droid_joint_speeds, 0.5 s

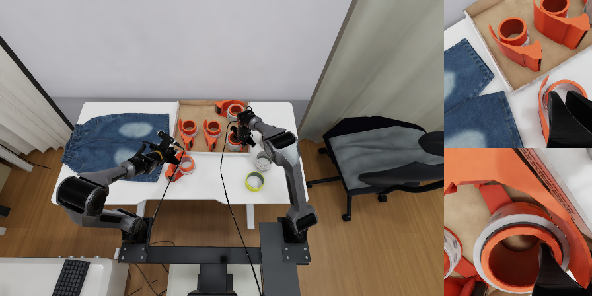R joints 24 132 -94 0 55 69, 405 -126 63, 0 0 -100, -70 -71 0, 26. L joints -21 81 -28 8 -4 6, 308 182 172, 62 -27 -74, -52 -85 -12, 12. Camera -163 -19 1061, 48 -1 -88, 0 -100 1

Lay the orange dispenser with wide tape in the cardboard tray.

[0.00, 0.00, -0.01, 0.00, 0.01, 0.01, 0.54, 0.00, 0.00, 0.00, 0.00, 0.00, 0.00, 0.88]
